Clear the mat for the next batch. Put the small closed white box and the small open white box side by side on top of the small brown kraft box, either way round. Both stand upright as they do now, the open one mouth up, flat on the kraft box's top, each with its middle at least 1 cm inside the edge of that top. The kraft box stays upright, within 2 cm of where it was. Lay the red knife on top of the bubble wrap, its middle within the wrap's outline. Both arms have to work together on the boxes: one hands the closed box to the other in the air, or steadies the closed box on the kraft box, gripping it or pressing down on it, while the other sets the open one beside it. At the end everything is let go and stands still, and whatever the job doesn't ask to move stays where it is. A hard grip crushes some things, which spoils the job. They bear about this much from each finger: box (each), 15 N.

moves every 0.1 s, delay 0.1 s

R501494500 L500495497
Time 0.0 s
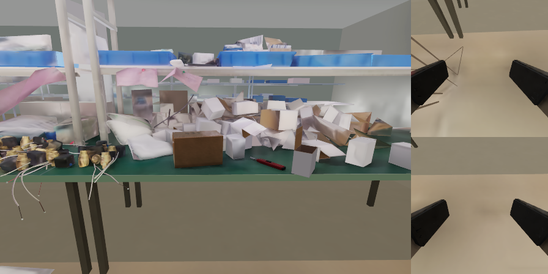C515 R595682376499568573600500502086e605639253 L395692360496567574600504502086e395642234 E500515

R505490499 L497490493
R506488498e520496503 L497488492
R506488498e526494504 L497488492
R507489499 L497488492
R506488499 L496489492
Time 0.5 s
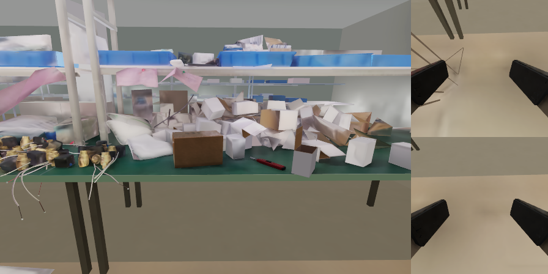C515 R596676376498568573600501501086e611637255 L396686357497567574600503502086e394642232 E500515

R506488499e520493505 L496489492
R506488498e525491505 L497489492
R507493498 L497493495
R505493499 L497492495
R505490499 L497489494
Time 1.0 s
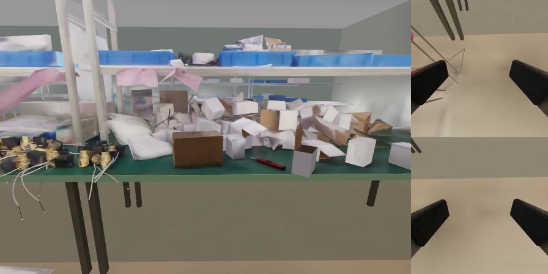C515 R597670376498568573600501501086e618635257 L396681354497567574600503502086e393642230 E500515

R506488499e518492505 L496488493
R506488498e521490506 L496488494
R507488498 L497488494
R506488499 L497487494
R507488499 L497487493
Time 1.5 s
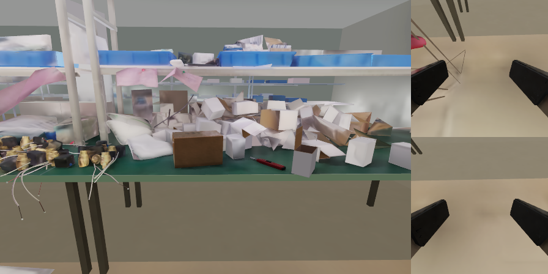C515 R598663376498568573600501502086e623631259 L396674352497567574600503502086e393641229 E500515

R506486498 L497486493
R505491498e511484500 L496491495
R505492499e512483500 L496491497
R506489499 L497488497
R506486499 L497485496
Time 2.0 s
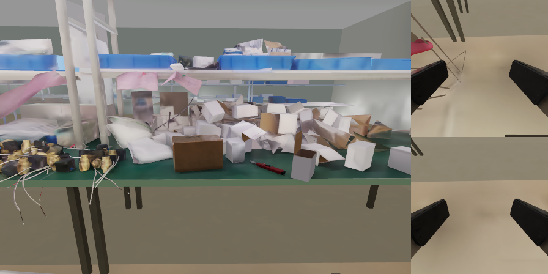C514 R600665375498568573600501501086e625632258 L397677349497567574600503501086e393643227 E500515

R506487498 L496485495
R506486498 L497485495
R506486498 L497485496
R506486499 L496485496
R506487499 L496485496
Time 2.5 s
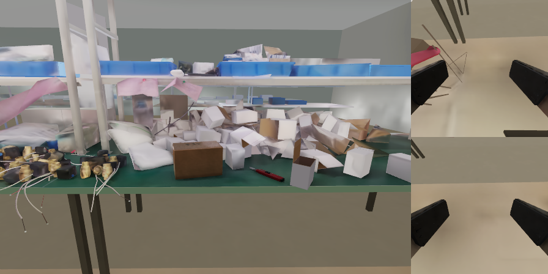C514 R601663379498568573600501502086e626629262 L396676351497567574600503501086e393640228 E500515

R505492498 L497490497
R505491498e508484500 L497490497e488487499
R505489499e508481500 L497487497e490484498
R506486499 L496484498
R506486498 L496484498
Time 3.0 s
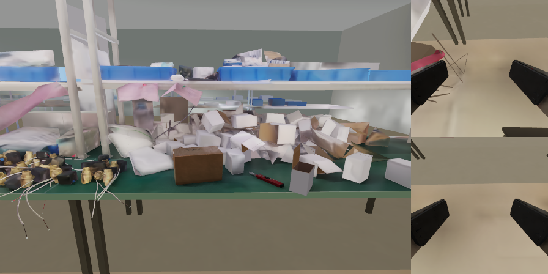C515 R607667379498568573600501502086e634631262 L401679349496567574600503502086e396642226 E500515

R506486498 L496484498
R506486499 L497485498
R506487499 L497485498
R506487498 L497485498
R505491498 L496489499
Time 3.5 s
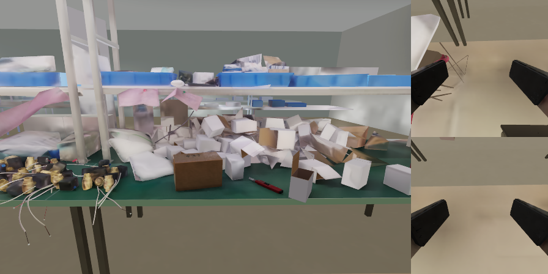C514 R604665376498568573600501502086e630629259 L397678347497567574600503501086e391640224 E500515

R505491498 L496489499
R505489498 L497487499e492486500
R506487499 L497485499e491483500
R506487499 L497485499
R506486498 L497484499
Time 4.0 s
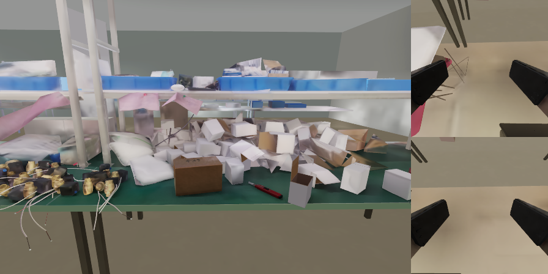C514 R609664374498568573600501502086e634627256 L401676344497567574600503502086e393638222 E500515

R506486498 L496484499
R506487499 L496484499
R506487499 L497485499
R505491498e508486500 L497490499
R505491498e508485500 L496489499
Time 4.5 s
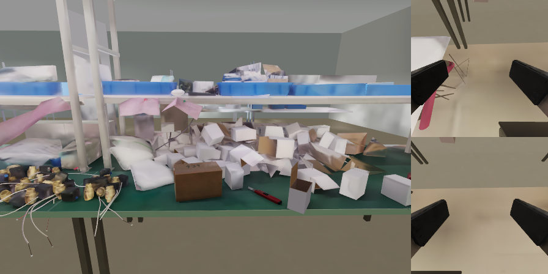C514 R607664377498568573600501502086e632626259 L398676347496567574600503502086e390638224 E500515

R506489498 L496487499e490485501
R506486499 L497485499e490483501
R506487499 L497485499
R506486498 L497484499
R506486498 L497484499
